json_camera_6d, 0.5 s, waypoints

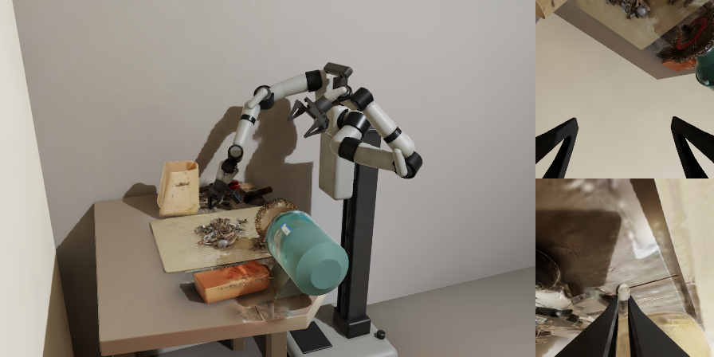R -241 117 2002, -40 83 39, -20 34 -92, 8. L 104 -177 1611, -75 66 -3, 59 64 -49, 89. Camera 806, 0 -94 -34
{"right": {"position": [-0.241, 0.117, 2.002], "rotation": [0.894, 0.447, -0.033, -0.203, 0.340, -0.918], "gripper": 0.008}, "left": {"position": [0.104, -0.177, 1.611], "rotation": [0.301, 0.385, 0.873, 0.592, 0.642, -0.487], "gripper": 0.089}}

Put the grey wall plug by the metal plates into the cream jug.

{"right": {"position": [-0.230, 0.098, 1.989], "rotation": [0.896, 0.443, -0.024, -0.193, 0.341, -0.920], "gripper": 0.000}, "left": {"position": [0.104, -0.177, 1.611], "rotation": [0.301, 0.385, 0.872, 0.592, 0.642, -0.487], "gripper": 0.089}}
